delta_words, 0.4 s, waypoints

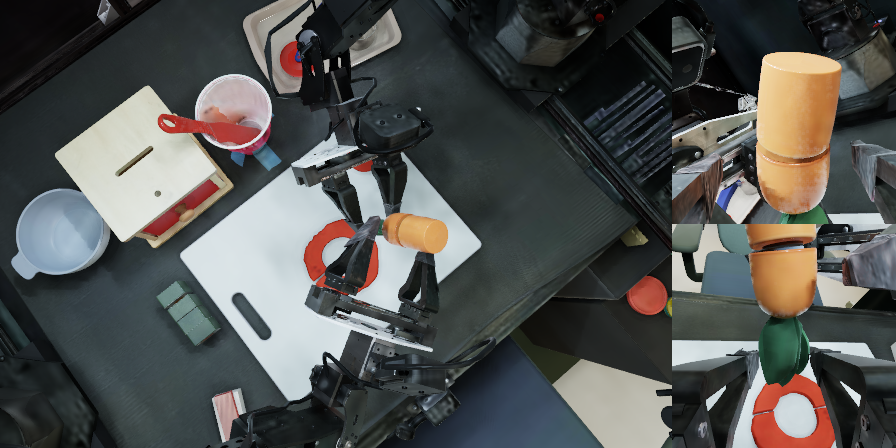R 52 564 76, 31 41 -86, -86 -27 -44, 36. L 72 505 54, 37 -9 92, 83 48 -29, 62. Camera 693, 0 99 13, 100 0 0

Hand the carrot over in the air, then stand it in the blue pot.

R left 2 up 4 tipleft 1 close 36 L down 8 away 4 tipleft 1
